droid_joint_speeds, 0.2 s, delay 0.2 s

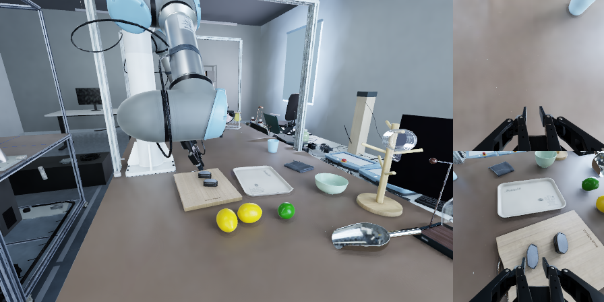R joints 0 -91 127 -91 67 111, 229 -295 77, 38 -14 -91, -33 -94 1, 42. L joints -38 -123 -97 -90 -115 -61, 469 191 103, 0 0 -100, -1 -100 0, 33. Camera 49 -1247 464, 29 91 -31, 95 -31 0

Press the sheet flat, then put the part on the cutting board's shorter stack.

[0.43, 0.07, -0.11, 0.11, 0.87, -0.31, 0.53, 0.00, 0.00, 0.00, 0.00, 0.00, 0.00, 0.62]
